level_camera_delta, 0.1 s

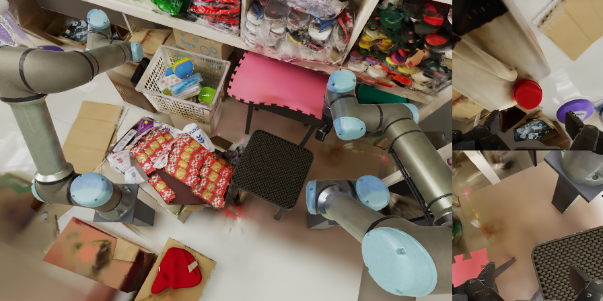R 389 905 473, 21 98 -2, -68 13 -72, 88. L -616 961 995, -35 84 41, -85 -10 -52, 81. Camera 1064, -1 92 40, 100 2 0

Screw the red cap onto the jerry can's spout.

done
